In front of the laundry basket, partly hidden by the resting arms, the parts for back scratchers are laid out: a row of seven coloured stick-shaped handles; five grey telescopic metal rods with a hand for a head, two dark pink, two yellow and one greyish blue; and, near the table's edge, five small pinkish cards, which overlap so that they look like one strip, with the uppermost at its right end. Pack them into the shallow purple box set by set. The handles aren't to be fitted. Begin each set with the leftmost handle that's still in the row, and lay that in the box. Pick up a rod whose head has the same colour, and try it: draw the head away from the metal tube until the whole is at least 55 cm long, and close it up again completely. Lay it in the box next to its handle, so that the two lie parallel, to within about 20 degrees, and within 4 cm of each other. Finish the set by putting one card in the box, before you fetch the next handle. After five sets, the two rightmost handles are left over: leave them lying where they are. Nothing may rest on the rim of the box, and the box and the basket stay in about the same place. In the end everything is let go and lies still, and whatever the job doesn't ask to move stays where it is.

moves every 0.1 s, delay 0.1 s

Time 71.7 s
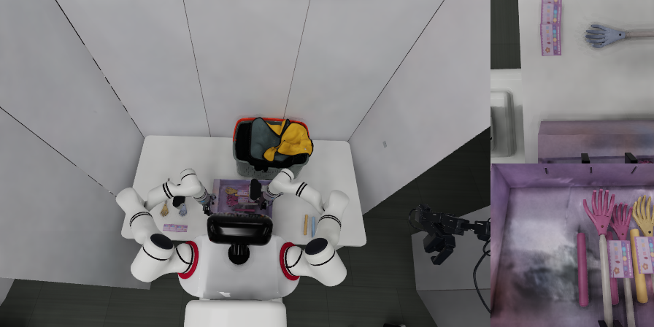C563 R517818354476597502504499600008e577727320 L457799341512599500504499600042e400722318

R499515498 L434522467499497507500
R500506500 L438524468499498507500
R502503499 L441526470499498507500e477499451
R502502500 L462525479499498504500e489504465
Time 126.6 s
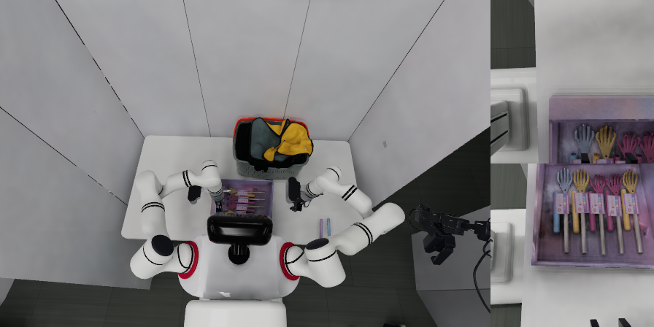C563 R552787343476597501504500600025e607705303 L469791341506600493505507600043e415713332

L442491507505498497500
L459494505504498498500
L472497502e479500480
L490498501e491503490
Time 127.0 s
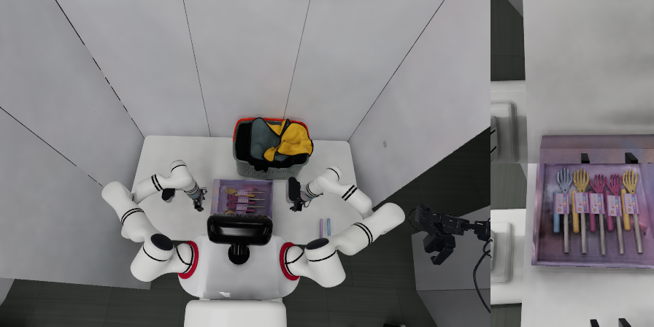C563 R552787343476597501504500600025e607705303 L450787345509600499504500600043e396710322

L496500499
L499500500
hold
hold
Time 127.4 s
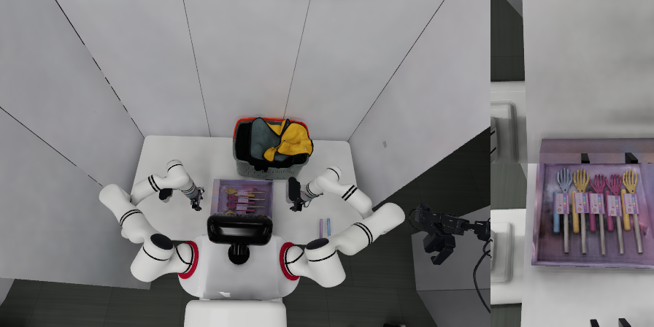C563 R552787343476597501504500600025e607705303 L448787345510600499504500600043e394710320

hold
hold
hold
hold
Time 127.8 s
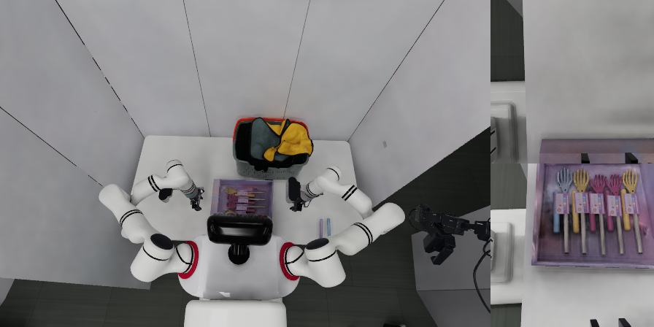C563 R552787343476597501504500600025e607705303 L448787345510600499504500600043e394710320

hold
hold
hold
hold
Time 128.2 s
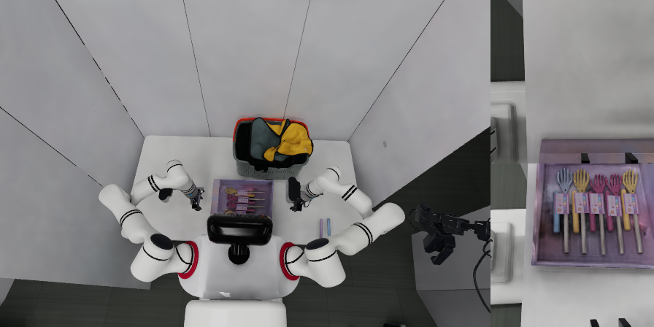C563 R552787343476597501504500600025e607705303 L448787345510600499503500600043e394710320

hold
hold
hold
hold
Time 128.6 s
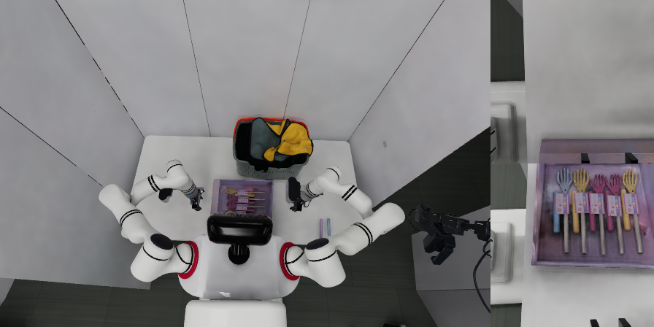C563 R552787343476597501504500600025e607705303 L448787345510600499503500600043e394710320

done
